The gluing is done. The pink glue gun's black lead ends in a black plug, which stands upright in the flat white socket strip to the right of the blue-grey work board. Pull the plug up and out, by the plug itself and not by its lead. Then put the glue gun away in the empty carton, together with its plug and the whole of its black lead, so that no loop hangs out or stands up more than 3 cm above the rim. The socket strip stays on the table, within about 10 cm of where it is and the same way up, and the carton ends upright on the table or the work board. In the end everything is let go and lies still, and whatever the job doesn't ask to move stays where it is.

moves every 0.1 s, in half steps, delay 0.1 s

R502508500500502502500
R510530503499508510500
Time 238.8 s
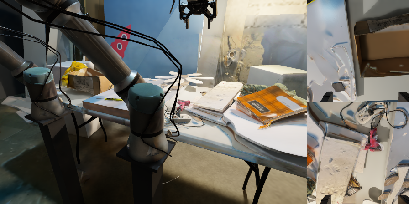C523 R552495450522588542410501544088 L397498534523589540413500549087

R521566508496516522500
R531612514490526533500
R536658518485538547500
R532700518480548556500
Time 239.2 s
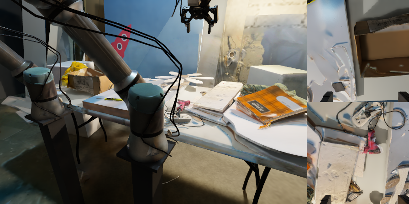C523 R555507451515591538416492553088 L397498534523589540413500549087

R522734517473556563500
R505760511464562566500
R497706508470550551500
R480716500464552550500
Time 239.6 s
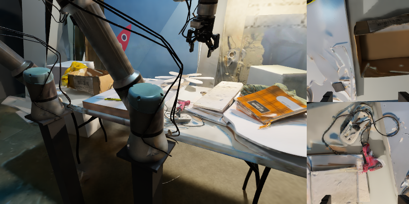C523 R557534453498597525434480572088 L397498534523589540413500549087

R463720492460554548500
R446734482452556547500
R429738472448558547500
R419724465447554540500
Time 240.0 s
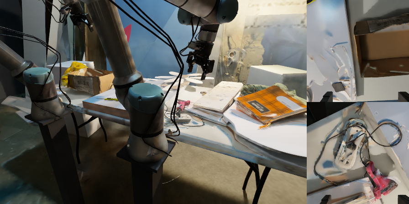C523 R553558452484598512453482587088 L397498534523589540413500549087

R416696460450548535500
R424660461457540527500
R439616467466528518500
R458574477477518511500
